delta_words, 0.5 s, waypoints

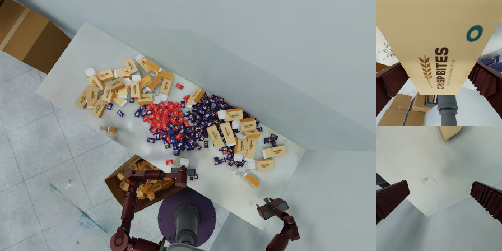R 509 1312 -385, -2 100 -2, 92 3 40, 92. L -38 1410 -207, -2 97 -23, 100 0 -8, 71. Camera 1441, 0 99 11, 100 0 0

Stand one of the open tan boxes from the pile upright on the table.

L right 0 tipaway 0 close 7
